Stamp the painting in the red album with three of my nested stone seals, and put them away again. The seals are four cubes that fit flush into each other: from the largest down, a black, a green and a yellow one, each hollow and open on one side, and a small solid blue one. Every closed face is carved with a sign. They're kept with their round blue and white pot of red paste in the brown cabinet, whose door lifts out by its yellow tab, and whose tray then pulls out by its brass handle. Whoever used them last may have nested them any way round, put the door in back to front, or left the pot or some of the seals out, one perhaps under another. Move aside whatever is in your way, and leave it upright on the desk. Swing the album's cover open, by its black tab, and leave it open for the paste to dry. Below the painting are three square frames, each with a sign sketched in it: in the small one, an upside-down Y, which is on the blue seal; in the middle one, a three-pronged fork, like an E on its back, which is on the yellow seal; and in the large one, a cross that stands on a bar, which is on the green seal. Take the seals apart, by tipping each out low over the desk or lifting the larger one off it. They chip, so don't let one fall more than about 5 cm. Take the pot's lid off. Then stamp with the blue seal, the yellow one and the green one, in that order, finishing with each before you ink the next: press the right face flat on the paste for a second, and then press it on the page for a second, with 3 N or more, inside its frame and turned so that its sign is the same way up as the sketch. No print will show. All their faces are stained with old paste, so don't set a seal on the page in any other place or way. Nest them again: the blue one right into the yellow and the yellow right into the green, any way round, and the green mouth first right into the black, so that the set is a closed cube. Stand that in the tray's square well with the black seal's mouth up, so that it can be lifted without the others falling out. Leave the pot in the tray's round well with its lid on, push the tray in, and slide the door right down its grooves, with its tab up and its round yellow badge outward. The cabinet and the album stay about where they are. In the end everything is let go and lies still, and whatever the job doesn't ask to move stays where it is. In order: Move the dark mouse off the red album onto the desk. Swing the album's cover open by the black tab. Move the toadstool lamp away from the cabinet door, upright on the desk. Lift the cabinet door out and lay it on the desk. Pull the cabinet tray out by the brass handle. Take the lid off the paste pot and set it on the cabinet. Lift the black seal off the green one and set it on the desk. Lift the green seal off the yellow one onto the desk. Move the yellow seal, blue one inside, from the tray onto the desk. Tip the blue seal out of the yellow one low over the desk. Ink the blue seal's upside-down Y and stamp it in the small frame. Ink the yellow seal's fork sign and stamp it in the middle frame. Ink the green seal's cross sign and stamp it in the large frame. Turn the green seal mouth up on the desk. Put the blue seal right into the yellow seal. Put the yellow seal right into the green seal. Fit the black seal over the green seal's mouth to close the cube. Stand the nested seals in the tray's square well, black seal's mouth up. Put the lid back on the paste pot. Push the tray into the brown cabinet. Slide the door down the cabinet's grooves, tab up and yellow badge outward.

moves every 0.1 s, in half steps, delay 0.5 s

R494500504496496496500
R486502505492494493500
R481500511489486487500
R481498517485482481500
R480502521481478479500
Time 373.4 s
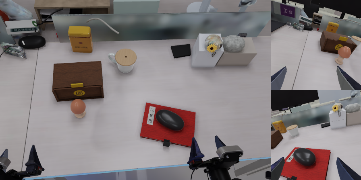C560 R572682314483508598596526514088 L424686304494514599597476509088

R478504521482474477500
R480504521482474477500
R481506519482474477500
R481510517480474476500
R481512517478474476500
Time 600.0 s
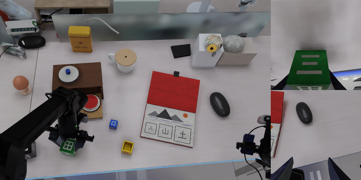C560 R610677312510576564599499485059 L457711311492594468597500477048

L498494498
L498496498
hold
hold
hold
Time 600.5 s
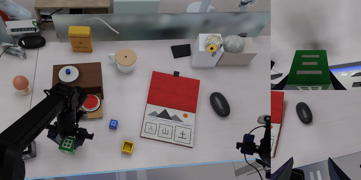C560 R610677312510576564599499485059 L457708311492594468597501477048

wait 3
L503496510506500498490
L505492518510500497490
L510484535524500496490
L513480543532498494490
L515474547539498493490
L515476545537498493490
L517476547539498493490
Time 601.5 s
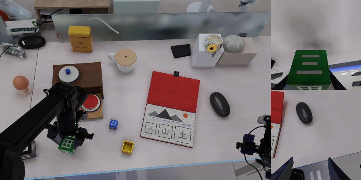C560 R610677312510576564599499485059 L457707311492595468597500477048

L518474551539498493490
L518478553541498493490
L518482553541498493490
L518488553541498493490
L520492558543498491490
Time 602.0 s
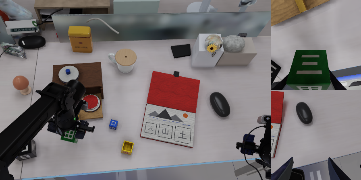C560 R610677312510576564599499485059 L459700320498600495598501479048

L520492558545498491490
L520490558545498491490
L520486560545498491490
L520486560545498491490
L520484560547498489490
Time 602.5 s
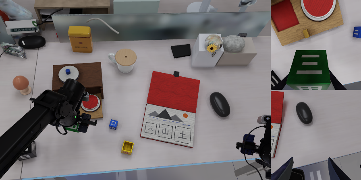C560 R610677312510576564599499485059 L462697329502598521598502480048

L520480560547498489490
L520478560549498489490
L520478560549498491490
L520480558549498491490
L520480558549498489490
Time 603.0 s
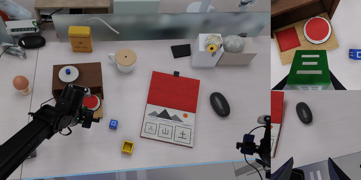C560 R610677312510576564599499485059 L465697338507588548598503482048

L518486555549498489490
L517490549547500491490
L513484537536500495490
L512484531530500494490
L512488529528498494490
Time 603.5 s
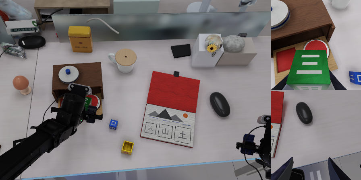C560 R610677312510576564599499485059 L468697349511567574599502484048

L510496525527498494490
L509494521527500494490
L507486519522500496490
L507486519522500496490
L507490519522498496490
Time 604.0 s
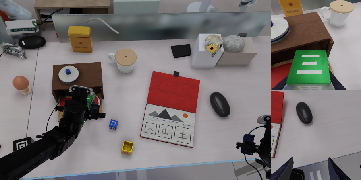C560 R610677312510576564599499485059 L470699355513550586599501485048

L507492517520500495490
L505486512514500497490
L505480510512500497490
L503482508510500497490
L503482508510500497490
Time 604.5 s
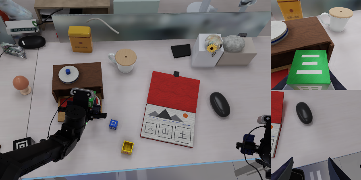C560 R610677312510576564599499485059 L471701357513540591599501485048

L504482506510500497490
L504484506510500497490
L502488504506500498490
L502494502
hold
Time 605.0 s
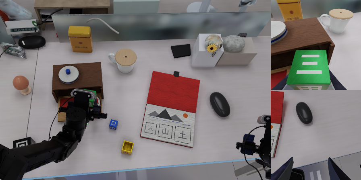C560 R610677312510576564599499485059 L471701358513538591599501485048

hold
L502502502
L502506502
L502518502
L502522502
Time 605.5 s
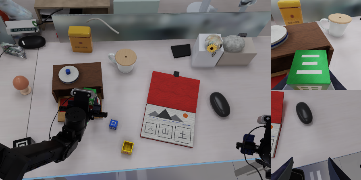C560 R610677312510576564599499485059 L472700359514535593599500485048

L500522500
L500518498
L498514498
L498514496
L498514496498500502490
L498518494494500504490
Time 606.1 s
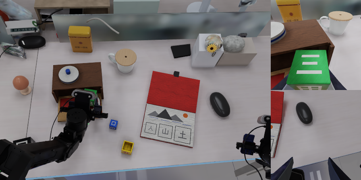C560 R610677312510576564599499485059 L472703359514535593599500485048

L498520494494500504490
L498520494492500503490
L498520494492500503490
L498520494492502503490
L498520494492502503490
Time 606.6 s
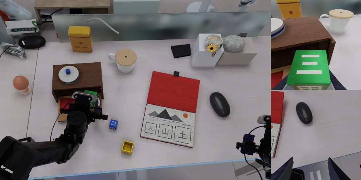C560 R610677312510576564599499485059 L472705359514533593599500485048

L498520494492502503490
L496520494492500503490
L496518494494500502490
L499518492494500502490
L498516494494500502490
L496516494494500502490
L498516494494502502490
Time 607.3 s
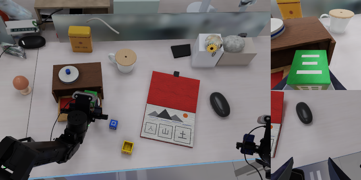C560 R610677312510576564599499485059 L472705359513534593599501486048

L498516494494502502490
L500516494494502502490
L501516492494500502490
L501516492
L498516494
L496516494
L498516494
L498516494
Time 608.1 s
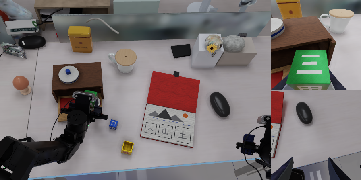C560 R610677312510576564599499485059 L472705359513534593599501486048

L498510494496500502490
L498506496
L496492498500500500490
L494476500
L506460494504500498490
L519444493506500498490
L545444489510498497490
L567444489513498493490
L561448494515498491490
L559454494515496489490
L563456492515494489490
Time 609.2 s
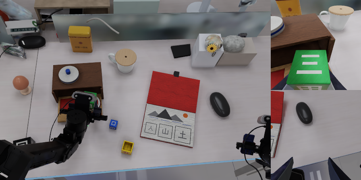C560 R610677312510576564599499485059 L472705357514539591599502484048

L567460491513496489490
L569462489513498491490
L567462489513496491490
L567462489513496489490
L569464487511496487490
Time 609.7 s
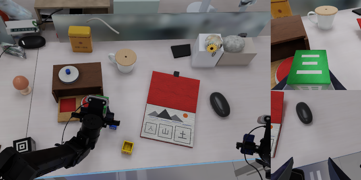C560 R610677312510576564599499485059 L485702352514539591598504483048

L569464487511494489490
L567464489511494489490
L569466487511496489490
L569466487511494487490
L567466487511494487490
